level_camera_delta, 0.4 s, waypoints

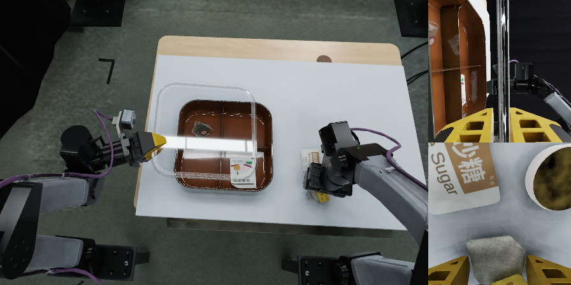R 285 779 164, 2 100 0, 98 -2 -22, 41. L -126 665 248, 94 9 32, 10 -100 0, 8. Camera 800, 0 94 35, 100 0 0

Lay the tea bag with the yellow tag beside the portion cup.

R501510505497499500490 L503508495493504501492
